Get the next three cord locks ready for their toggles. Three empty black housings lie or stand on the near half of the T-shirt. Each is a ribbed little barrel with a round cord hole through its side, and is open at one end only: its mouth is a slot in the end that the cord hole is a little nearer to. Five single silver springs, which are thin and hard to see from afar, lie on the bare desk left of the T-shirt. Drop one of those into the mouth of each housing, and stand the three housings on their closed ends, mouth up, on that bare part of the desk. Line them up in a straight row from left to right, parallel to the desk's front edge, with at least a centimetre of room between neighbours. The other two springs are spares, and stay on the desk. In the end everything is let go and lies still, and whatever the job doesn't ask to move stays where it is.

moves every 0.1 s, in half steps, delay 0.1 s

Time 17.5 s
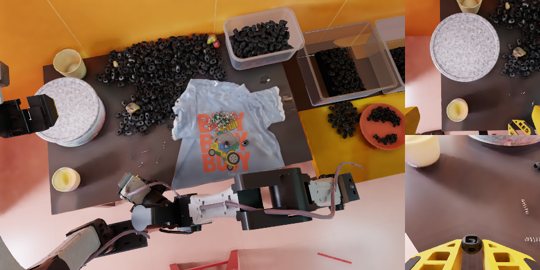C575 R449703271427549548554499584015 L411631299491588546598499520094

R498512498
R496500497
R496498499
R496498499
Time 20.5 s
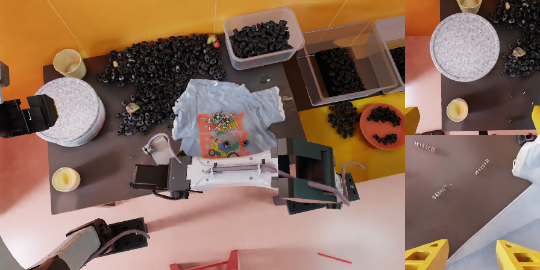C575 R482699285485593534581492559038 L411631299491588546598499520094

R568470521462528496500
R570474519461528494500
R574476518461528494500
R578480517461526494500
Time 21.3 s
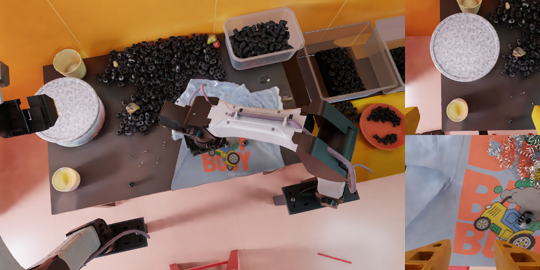C575 R506696298506600496596496529035 L411631299491588546598499520094

R553486498469510501500
R543486495469510503500
R542488493467510503500
R535490494473510504500
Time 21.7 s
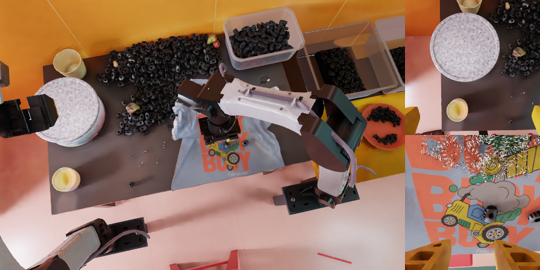C575 R516695301508597479598496518035 L411631299491588546598499520094

R521504493479510505500
R511516483481510503500
R511518482484508501500
R511524480488504498500
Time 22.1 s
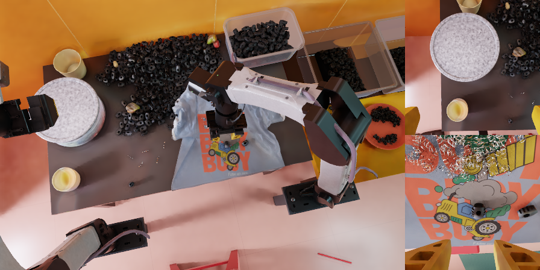C575 R519695303504595470599499511035 L411631299491588546598499520094

R511526482490502496500
R511528482492502497500
R513530482492500497500
R513530482494500497500
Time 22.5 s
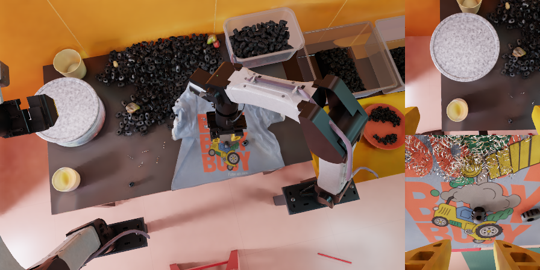C575 R519697302503594467600500509035 L411631299491588546598499520094

R513524484494500497500
R513518484494500497500
R513514484494500497500
R513512484494500497500
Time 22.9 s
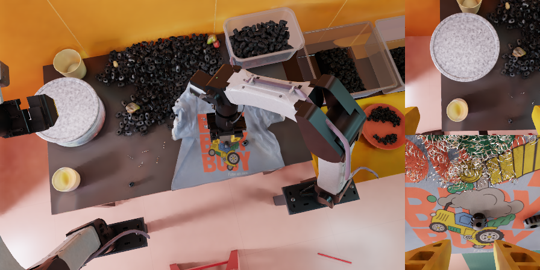C575 R519699302503594467600500509035 L411631299491588546598499520094

R513512484494500497500
R513512484494500497500
R510508487
R505504493
R501502496
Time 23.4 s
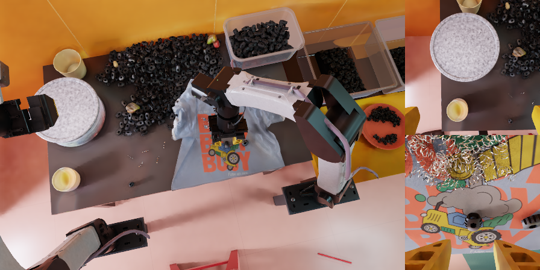C575 R520701300505594465600498509035 L411631299491588546598499520094

hold
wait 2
R500508500500502500500
R500514500
R502518500500504500500
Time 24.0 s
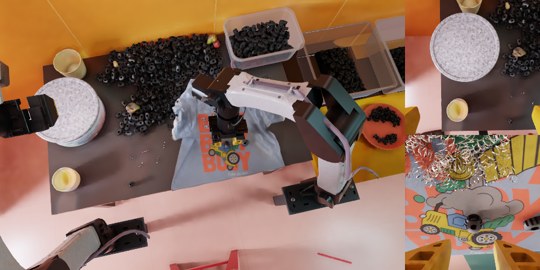C575 R520701300504594465600499509035 L411631299491588546598499520094

R502514500
R502514498
R502516500
R502520500
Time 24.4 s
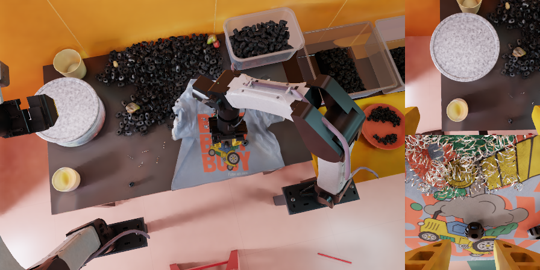C575 R520704300503594465600500508035 L411631299491588546598499520094

R504518501
R504512501
R502506500
hold
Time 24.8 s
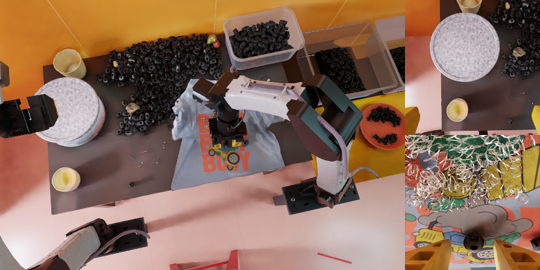C575 R520706300503594465600500508035 L411631299491588546598499520094

hold
hold
hold
hold
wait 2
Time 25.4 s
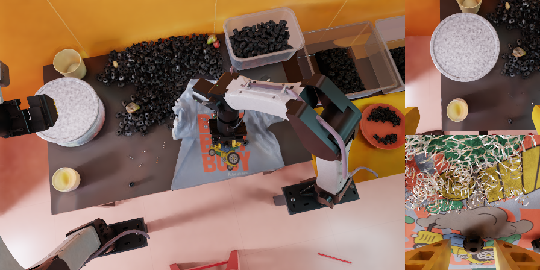C575 R520706300504593465600499508035 L411631299491588546598499520094

hold
R500500502
R499500504
R499500504500500500475
R499498504500500500475
R497498504500500500489
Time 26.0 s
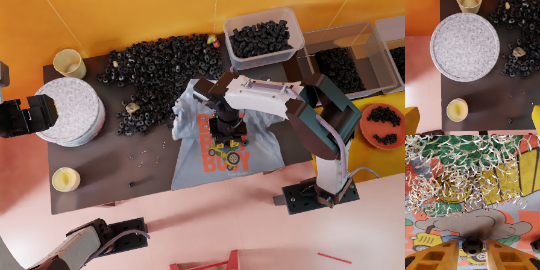C575 R520707300503593464600499507018 L411631299491588546598499520094

R497498504
R497498506
R495498505
R497478506502500500505
R497456506
R493438507514494502500
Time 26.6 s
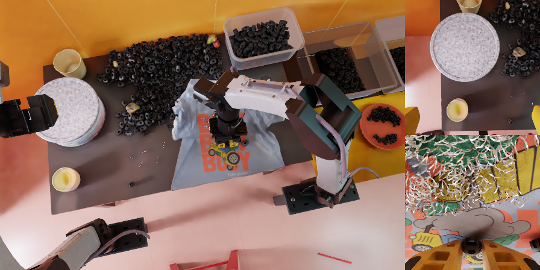C575 R521706300505593463600498507015 L411631299491588546598499520094

R486426510527490506500
R473432506541482511500
R458442497548476514500
R445462487549472512500
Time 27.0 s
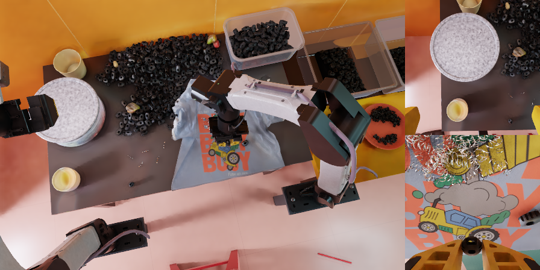C575 R519699300505596472599498512015 L411631299491588546598499520094

R445476479547474508500
R445482475547476508500
R443480475549476510500
R445478475549476512500
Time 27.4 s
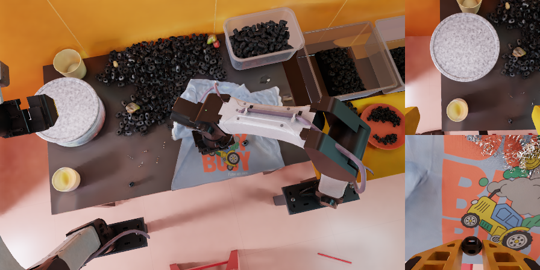C575 R508698295501600494596501528015 L411631299491588546598499520094

R447476477549476512500
R447476477548476514500
R447476479548478516500
R447478479548478518500
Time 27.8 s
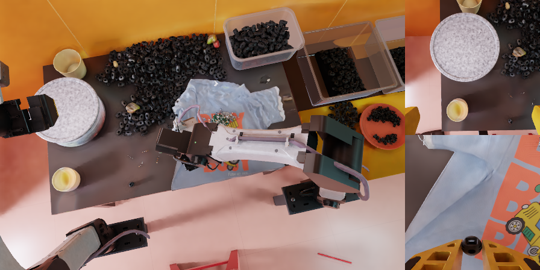C575 R496698290491598515591501542015 L411631299491588546598499520094

R449482480546478517500
R449484478546476517500
R449488478546474516500
R451494476546474516500
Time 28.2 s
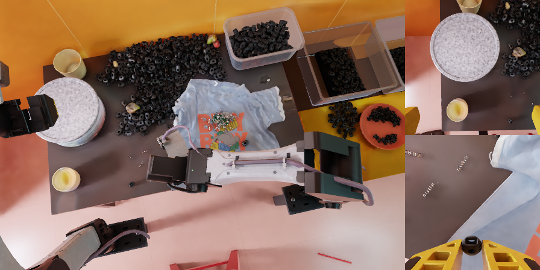C575 R484696285474591532584505553015 L411631299491588546598499520094

R453500476546474514500
R457502475544474513500
R455500475544472513500
R455500475544472513500
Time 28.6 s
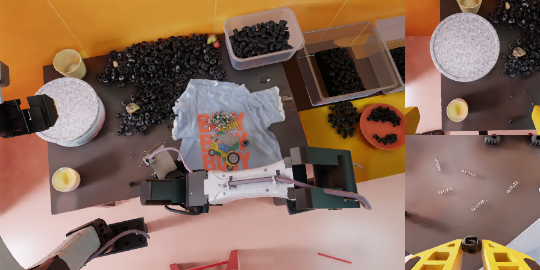C575 R472696280455578543576508565015 L411631299491588546598499520094

R457502475544474513500
R481504483534482503500
R488506484534482505500
R482500485532480513500
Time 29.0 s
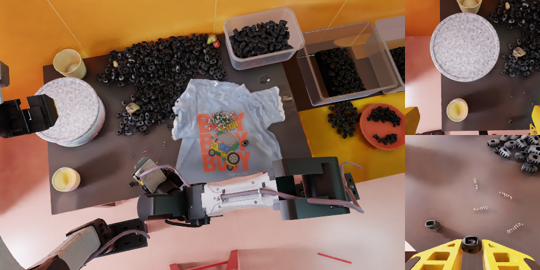C575 R462695276440564548566506575015 L411631299491588546598499520094

R490504484529484507500
R506524487525482496500
R509528491521482497500
R511526492517484497500
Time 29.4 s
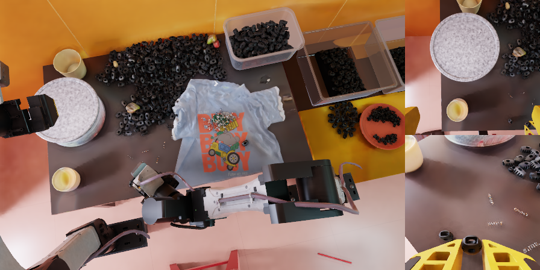C575 R458696275430552548559505581015 L411631299491588546598499520094

R511530492513490492500
R509526491509492491500
R507524493507496495500
R509522493505496497500
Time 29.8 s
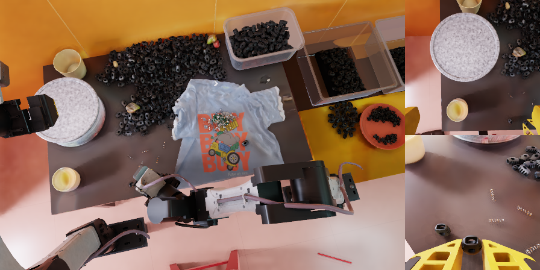C575 R459699274428550548556501583015 L411631299491588546598499520094

R509524493505496495500
R511520494503496494500
R509512493503498496500
R507506493
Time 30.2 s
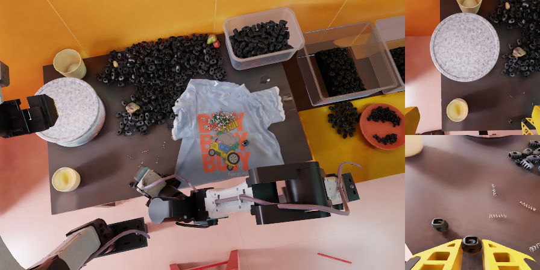C575 R459702274428550547555500583015 L411631299491588546598499520094

R507504493
R507504493
R507504493
R507504495
R503502494
R501500494
